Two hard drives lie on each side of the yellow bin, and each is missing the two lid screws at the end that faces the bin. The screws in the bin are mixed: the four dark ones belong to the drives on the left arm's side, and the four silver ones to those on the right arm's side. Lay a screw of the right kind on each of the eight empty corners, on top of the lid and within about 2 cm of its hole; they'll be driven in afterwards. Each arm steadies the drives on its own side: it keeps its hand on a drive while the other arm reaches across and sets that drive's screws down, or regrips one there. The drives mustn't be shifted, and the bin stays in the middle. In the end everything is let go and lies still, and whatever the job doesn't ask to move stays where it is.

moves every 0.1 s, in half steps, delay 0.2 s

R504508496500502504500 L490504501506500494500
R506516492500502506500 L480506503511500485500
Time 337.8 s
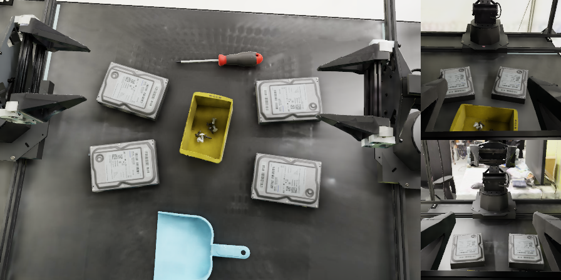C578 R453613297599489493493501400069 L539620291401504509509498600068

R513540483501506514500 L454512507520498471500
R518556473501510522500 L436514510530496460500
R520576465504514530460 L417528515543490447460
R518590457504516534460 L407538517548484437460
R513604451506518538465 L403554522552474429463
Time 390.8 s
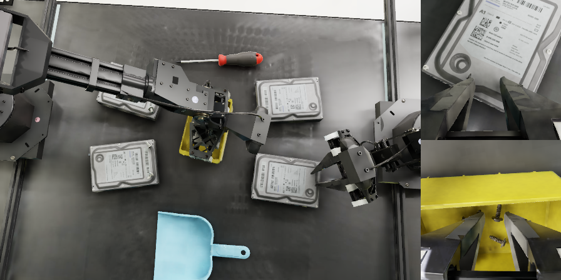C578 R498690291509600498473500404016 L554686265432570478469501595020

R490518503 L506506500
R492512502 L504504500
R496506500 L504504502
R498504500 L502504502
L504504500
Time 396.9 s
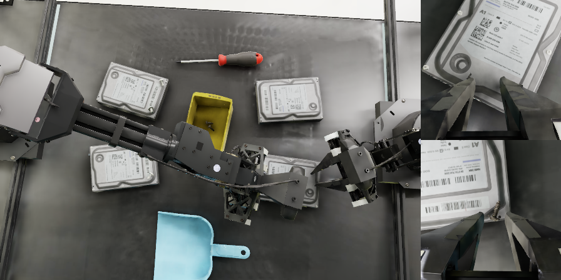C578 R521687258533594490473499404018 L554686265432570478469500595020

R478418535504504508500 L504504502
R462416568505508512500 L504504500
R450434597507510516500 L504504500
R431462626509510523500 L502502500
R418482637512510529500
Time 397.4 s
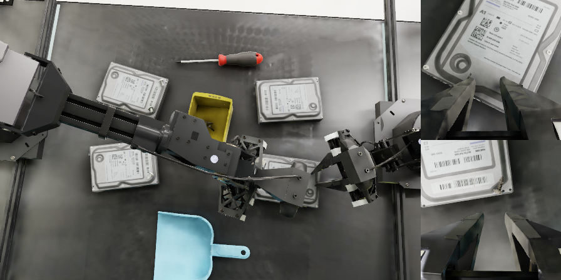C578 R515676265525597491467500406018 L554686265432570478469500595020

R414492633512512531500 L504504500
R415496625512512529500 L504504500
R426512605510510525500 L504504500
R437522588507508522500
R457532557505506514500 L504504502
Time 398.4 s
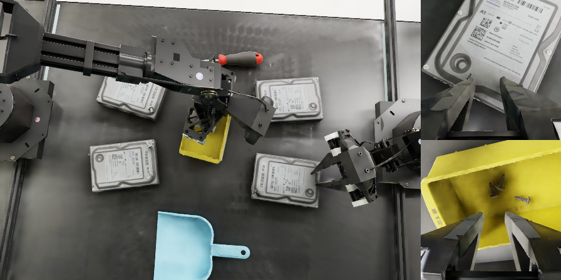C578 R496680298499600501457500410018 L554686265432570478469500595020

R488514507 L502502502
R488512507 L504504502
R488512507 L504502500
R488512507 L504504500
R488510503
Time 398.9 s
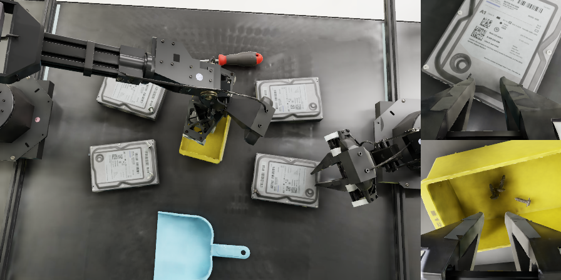C578 R496681298499600501457500410018 L554686265432570478469500595020

R492506502 L504504502
R496504504
R498502504
hold
hold
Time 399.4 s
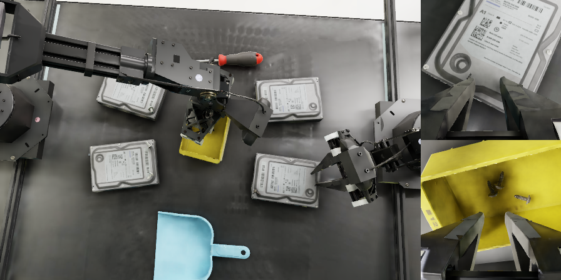C578 R494682299498600501456500410018 L554686265432570478469500595020

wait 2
R498508498
R498512500
R500526500
R500538500
R502542500
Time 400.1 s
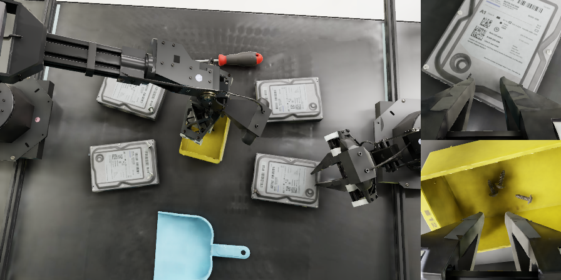C578 R494684299497600501456499410018 L554686265432570478469500595020

R502542500
R502534500
R502528502
R502514502
R502508502
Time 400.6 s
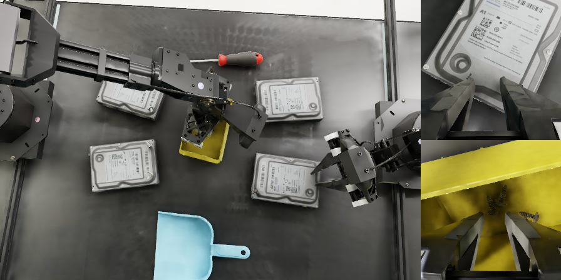C578 R493693299497600501456499410018 L554686265432570478469500595020

hold
hold
hold
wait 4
R500498500500500500482
R500498498500500500482
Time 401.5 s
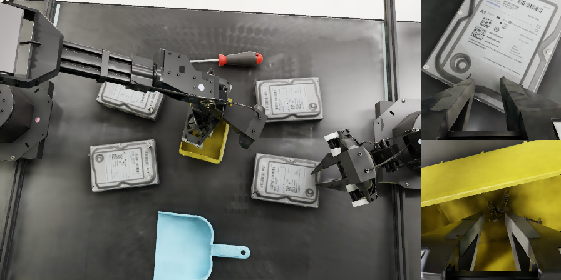C578 R494694299497600501456499410018 L554686265432570478469500595020

R500478500500500500492 L502502500
R500460498500500500492 L504502500
R515424489498500494492 L504504502
R535388482497500486492 L504504502
R564384458496500474492 L504504502
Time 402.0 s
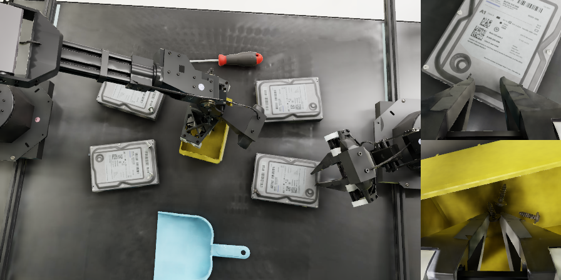C578 R492691299495600500457498410008 L554686265432570478469500595020

R583396439496502468492
R601432416494502462492
R609460405494502460492 L504504502
R603498412494500462492 L504504502
R596520420494500466492 L504502500
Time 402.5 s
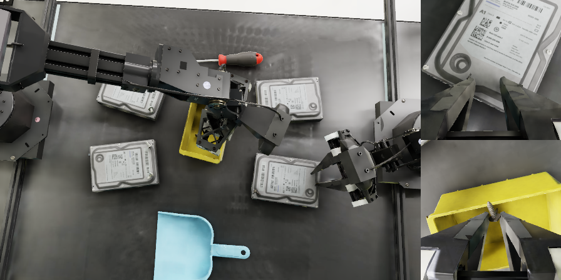C578 R507676290513599498456504410008 L554686265432570478469500595020

R571534444496500474492 L504502500
R548538463497500482492 L502502500
R527532480497500490492 L504504502
R515524487500500492492 L502504502
R512508491500500494492 L502502500
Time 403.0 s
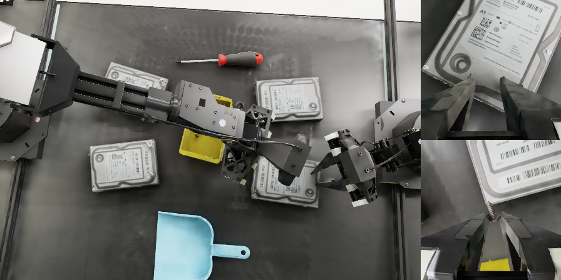C578 R521684278529596495457508410008 L554686265432570478469500595020

R506500492 L504502500
R502498494 L504504500
R502496492 L504504500
R502496492 L502502502
R502496492 L502502502
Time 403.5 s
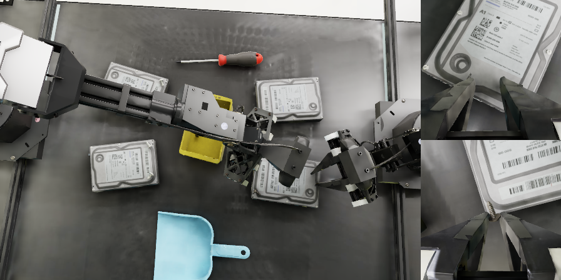C578 R523687278531595495457509410008 L554686265432570478469500595020

R502496494 L504504502
R500496492 L504502500
R502496496 L504502500
L504504502
L504504502
L504502500
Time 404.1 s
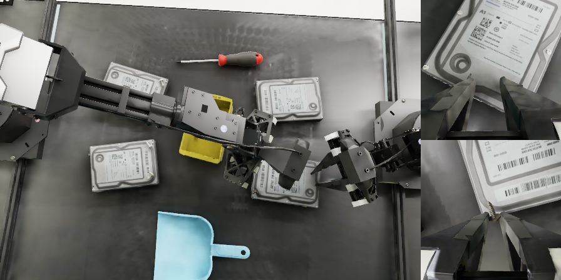C578 R523687277532595495457509410008 L554686265432570478469500595020

R502496502 L502502500
L504504502
L504504500
L502502502
L502502502
L504504502
R500502500 L502502500
R500506500 L504502500
R500506500 L502502502
R500508502 L504504500
R498508502500500502514 L502504502
R498508500500500502512 L504504502
R498508502500500502509 L502502500
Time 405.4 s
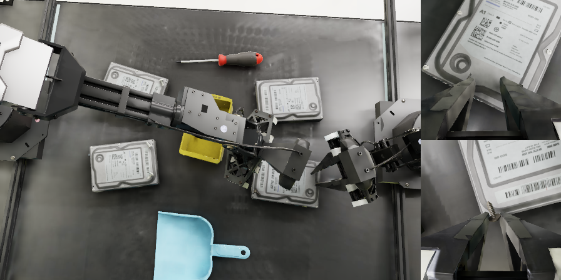C578 R523686276532594495458509410010 L554686265432570478469500595020

R498508502 L502502500
R498508500 L504502500
R498508500 L504504502
R498488500 L504504500
R498468500 L502502502
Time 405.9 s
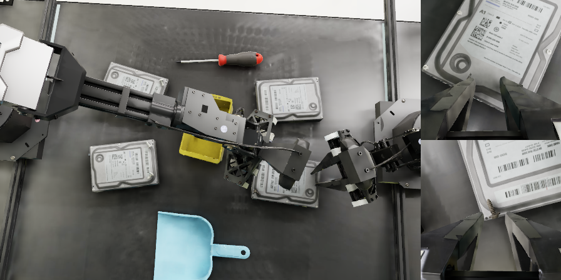C578 R523687277532595495458509410018 L554686265432570478469500595020

R485438513500496504500 L502502500
R471412524500494508500 L502502502
R447412547501488518500 L504502500
R426432566502484526500
R410464579502480532500 L502484500
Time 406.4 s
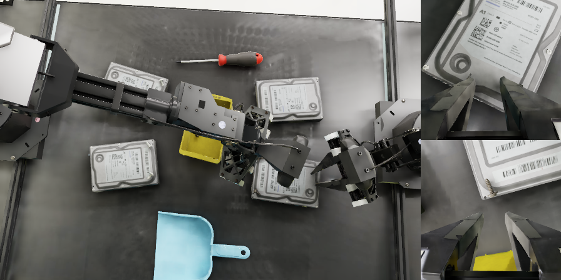C578 R517679279523597496459506409018 L554686265432570478469500595020

R401486582502480534500 L504470502
R414508567502482530500 L501456512500504500500
R427518554502486526500 L491444521498510506500
R454528531501492516500 L482452561498528508500
R475526515500496506500 L476464596498544508500
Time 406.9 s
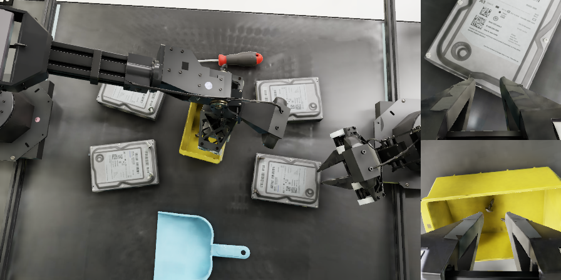C578 R499678295500600500471500404018 L557682267436574480471500596020

R488518503 L474474634498560508500
R494512500 L477480654500568508500
R494506500 L479484659502568506500
R494504500 L477484658502566508500
R494502500 L476494632502554508500
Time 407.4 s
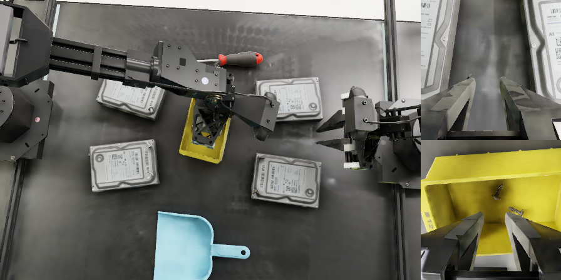C578 R497682297498600500472499404018 L556680294433574511515499599019

R494502500 L476504608502544508500
R494504500 L478506565502526508500
R494502500 L480504537503514510500
L481496517503506510500
L481488511502502508500
